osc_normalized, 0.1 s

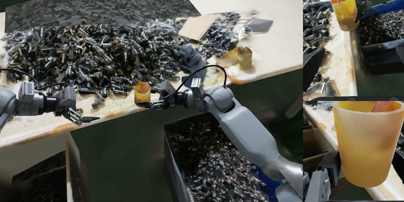R 630 -159 86, 52 82 -26, 85 -53 3, 62. L 599 10 144, 5 -88 -47, -97 7 -23, 98. Camera 102 -29 768, 58 -19 -79, -31 -95 0

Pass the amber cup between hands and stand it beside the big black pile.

[-0.017, 0.074, 0.001, 0.000, 0.001, 0.063, 0.55, 0.000, 0.000, 0.000, 0.000, 0.000, 0.000, -1.00]
